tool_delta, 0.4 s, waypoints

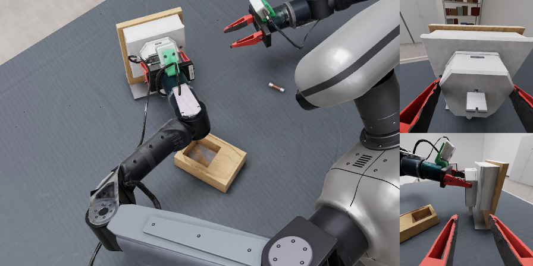R 77 950 800, -93 14 -33, -33 1 94, 41. L -91 949 734, -33 25 91, 94 0 35, 87. Camera 1132, 0 87 49, 100 0 0

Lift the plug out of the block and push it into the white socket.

R500500500500500500501 L503500500500501500512
